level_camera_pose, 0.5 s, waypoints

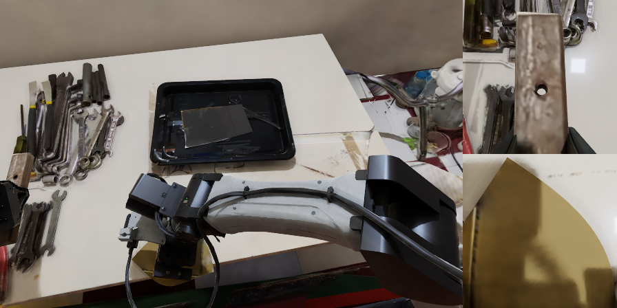R -117 595 141, -34 94 -8, 2 9 100, 94. L -365 444 192, -11 78 62, 98 0 18, 30. Camera 614, 1 85 53, 100 -1 0
R471649285466594492502509600094 L409611298489578562598500518030

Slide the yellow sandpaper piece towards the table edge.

R472649284467594490502511599094 L409611298489578562598500518000
